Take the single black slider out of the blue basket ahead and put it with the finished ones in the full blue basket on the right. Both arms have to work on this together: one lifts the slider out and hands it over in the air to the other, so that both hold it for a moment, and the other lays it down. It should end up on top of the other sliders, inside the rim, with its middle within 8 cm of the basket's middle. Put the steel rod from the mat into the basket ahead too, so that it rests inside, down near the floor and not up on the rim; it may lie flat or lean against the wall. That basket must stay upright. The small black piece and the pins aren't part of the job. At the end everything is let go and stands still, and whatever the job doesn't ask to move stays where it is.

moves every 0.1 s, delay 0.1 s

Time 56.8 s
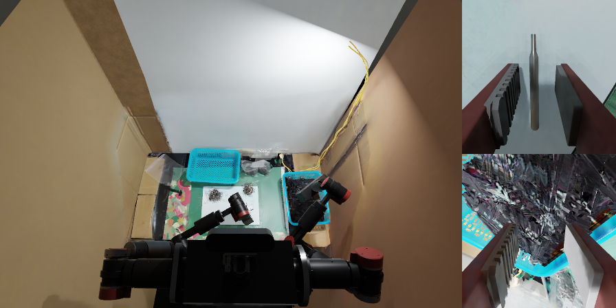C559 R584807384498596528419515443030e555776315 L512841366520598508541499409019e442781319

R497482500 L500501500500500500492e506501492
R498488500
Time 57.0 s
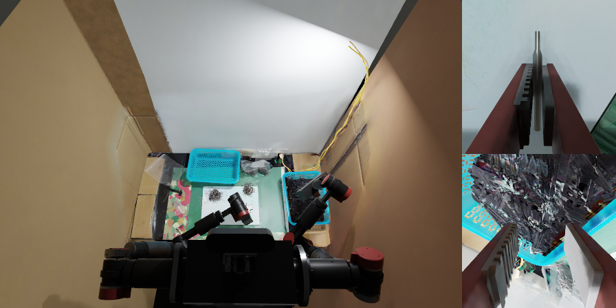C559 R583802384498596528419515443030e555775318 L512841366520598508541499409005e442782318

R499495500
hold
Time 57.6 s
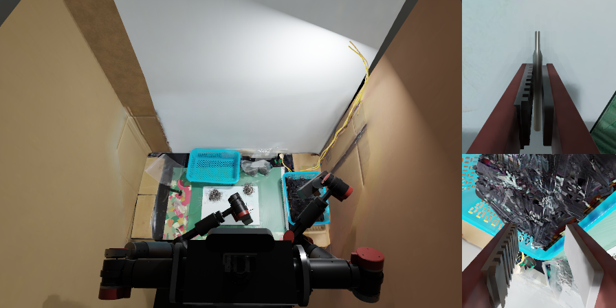C559 R583800384498596528419515443030e555774319 L512841366520598508541499409005e443782317

L494471508501499500500
L489462514
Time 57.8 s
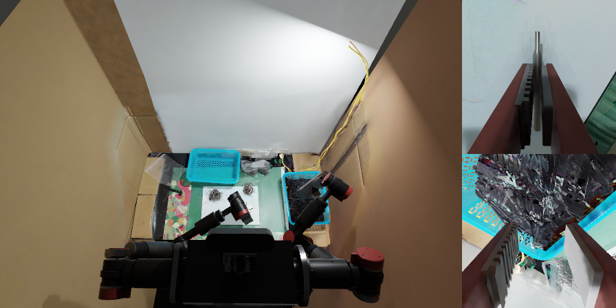C559 R583800384498596528419515443030e555774319 L511836366519598508542499409005e444781318

L482461526502496500500
L476463535502494499496
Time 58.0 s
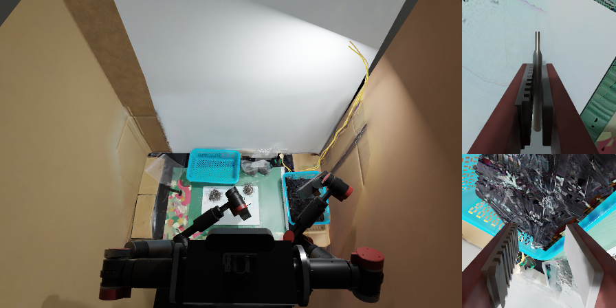C559 R583800384498596528419515443030e555774319 L508828370519598509543500410005e444779321

L472471542502494499496
L469478545503494500496
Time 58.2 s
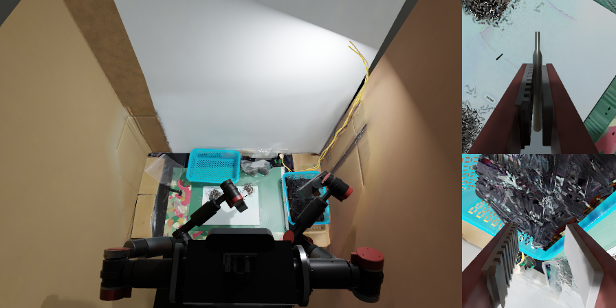C559 R583800384498596528419515443030e555774319 L503821379520597512547501412005e443777325

L468485547503494500496
L467490548502494500496
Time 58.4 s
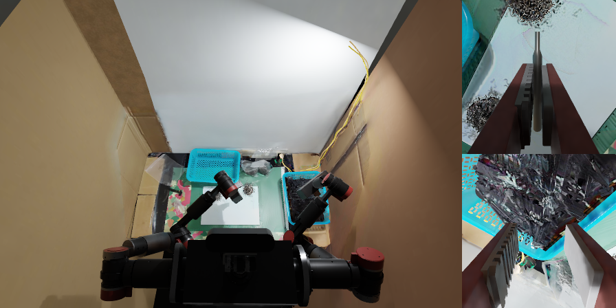C559 R583800384498596528419515443030e555774319 L496817388519597515551503414005e440774330

L466495548502494499496
L467499548503494499496
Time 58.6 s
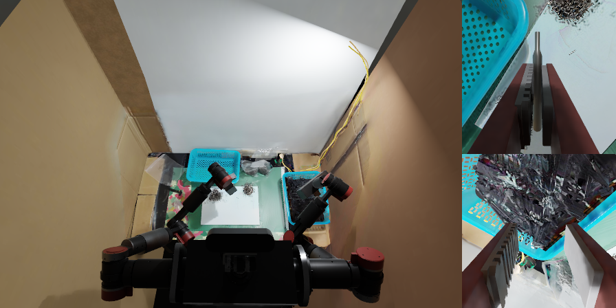C559 R583800384498596528419515443030e555774319 L489815399518597516555504416005e437772335

L467507548503494500496
L467512547502494500496
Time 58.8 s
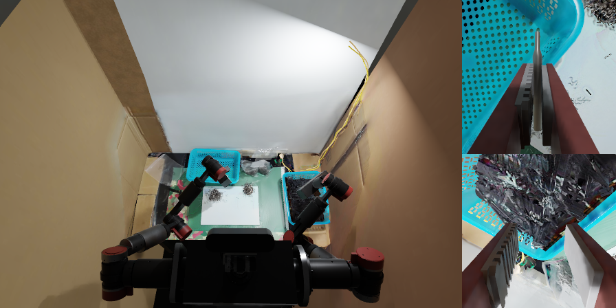C559 R583800384498596528419515443030e555774319 L482816409518596519558505419005e433769340

L470524542502496500496
L474533538502497500496
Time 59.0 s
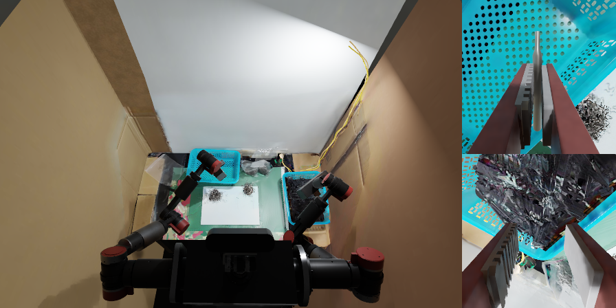C559 R583800384498596528419515443030e555774319 L476820419517596521562506421005e430767343

L483537524
L491535514
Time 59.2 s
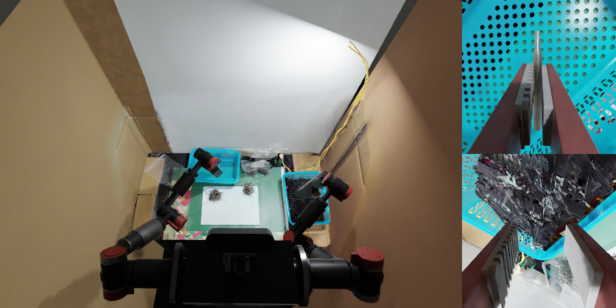C559 R583800384498596528419515443030e555774319 L471827426517596523563507423005e428765346

L496527505
L498519502
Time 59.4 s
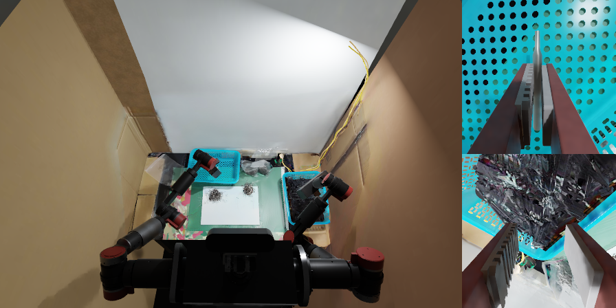C559 R583800384498596528419515443030e555774319 L469835428516596523563507423005e427764347

L500512501
L500507500
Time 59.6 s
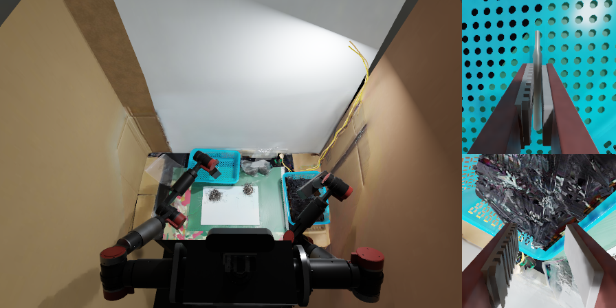C559 R583800384498596528419515443030e555774319 L469838428516596523563508423005e427763347

L500503500
hold
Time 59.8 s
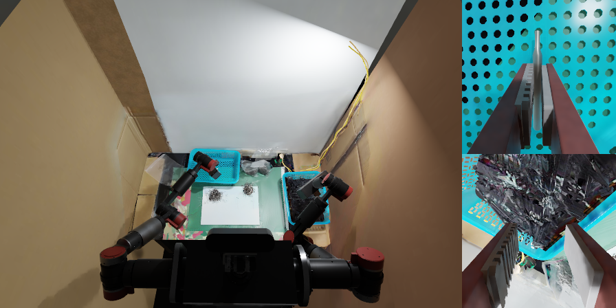C559 R583800384498596528419515443030e555774319 L469839428516596523563507423005e427763347

hold
hold
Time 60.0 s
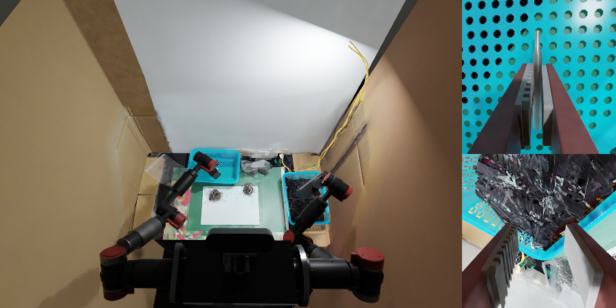C559 R583800384498596528419515443030e555774319 L469839428516596523563508423005e427763347

hold
L500500499500500500514
L500500499500500500514
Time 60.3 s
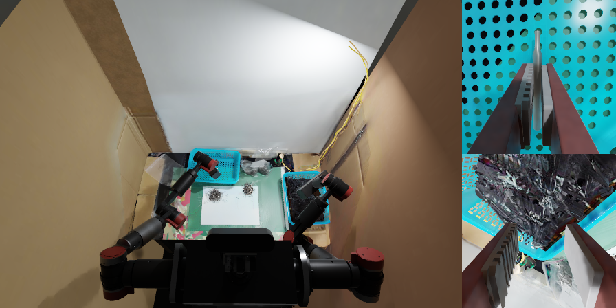C559 R583800384498596528419515443030e555774319 L469839428516596523563507423007e427763347

L500496500499500500509
L500491500
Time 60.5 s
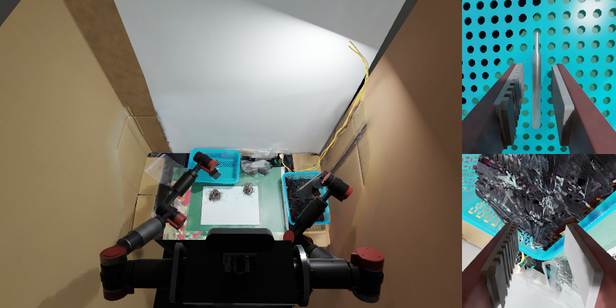C559 R583800384498596528419515443030e555774319 L469839428517596523563507423017e427763347

L500480499
L499472498
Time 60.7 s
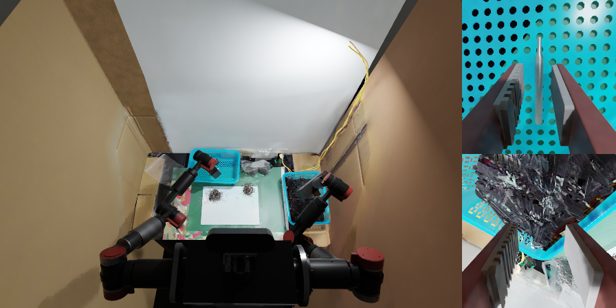C559 R583800384498596528419515443030e555774319 L469836428517596522563507423018e427763347

L497465493
L495460489
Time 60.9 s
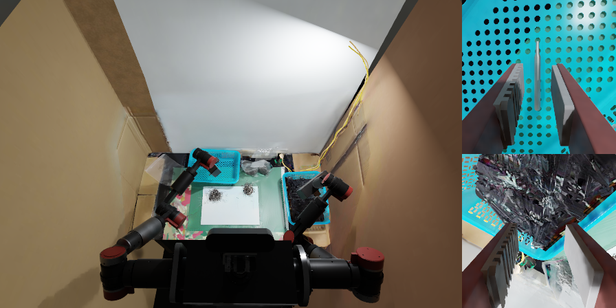C559 R583800384498596528419515443030e555774319 L469829428517596522563507423018e427763347

L495467489500500500522
L495474488500500500522
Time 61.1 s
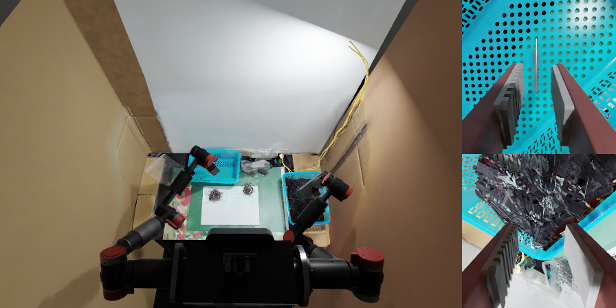C559 R583800384498596528419515443030e555774319 L468821425517596522563507423022e426764346

L495483490500500500513
L496490493
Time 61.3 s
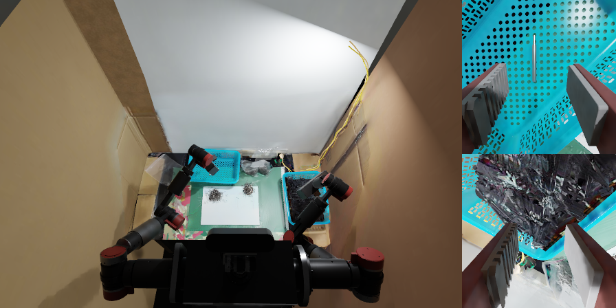C559 R583800384498596528419515443030e555774319 L467816423517596523563507423039e425765346

L498496496
hold
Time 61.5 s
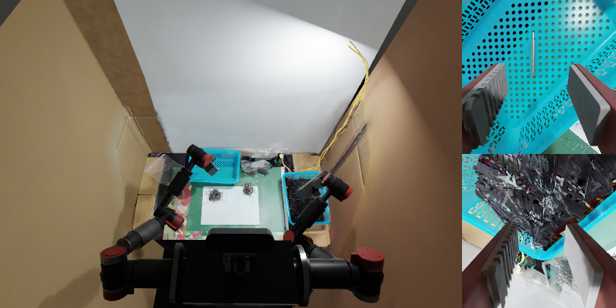C559 R583800384498596528419515443030e555774319 L467814422517596522563507423039e425766345

hold
hold
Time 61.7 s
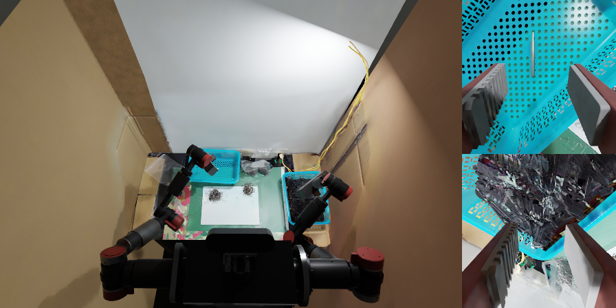C559 R583800384498596528419515443030e555774319 L467814422518596522563507423039e425766345

hold
hold
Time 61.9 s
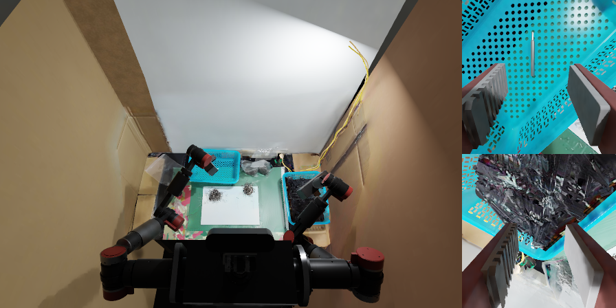C559 R583800384498596528419515443030e555774319 L467814422518596522563507423039e425766345

hold
hold
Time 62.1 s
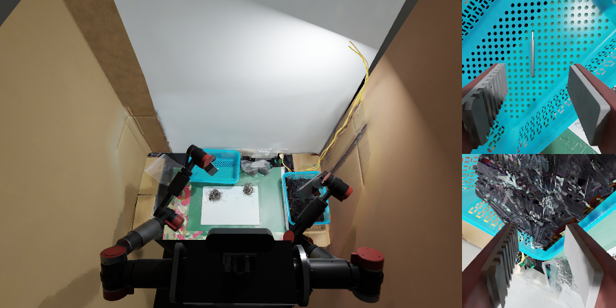C559 R583800384498596528419515443030e555774319 L467814422518596522563507423039e425766345

hold
hold
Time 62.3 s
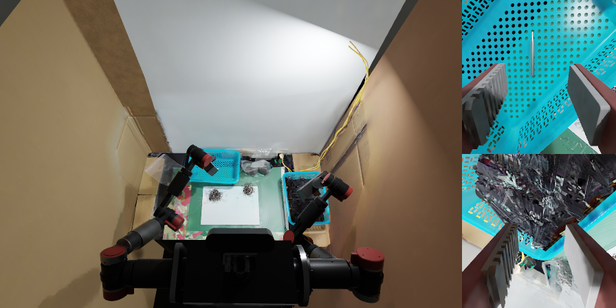C559 R583800384498596528419515443030e555774319 L467814422518596522563507423039e425766345

hold
hold
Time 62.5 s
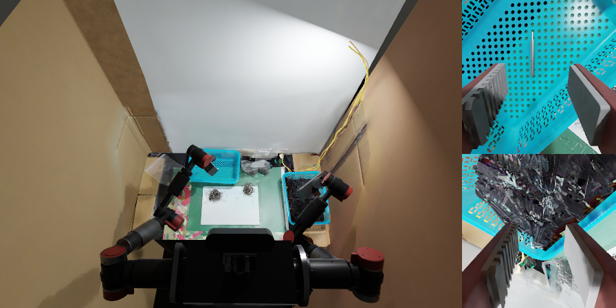C559 R583800384498596528419515443030e555774319 L467814422517596522563507423039e425766345

hold
hold
